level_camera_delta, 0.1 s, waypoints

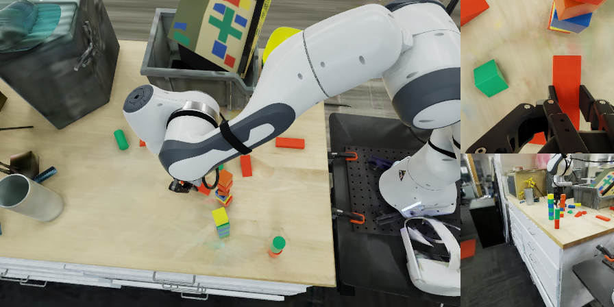R -97 779 306, 24 96 -12, -43 0 -90, 29. Camera 824, 0 89 46, 100 0 0

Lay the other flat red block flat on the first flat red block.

R487428502500501498472
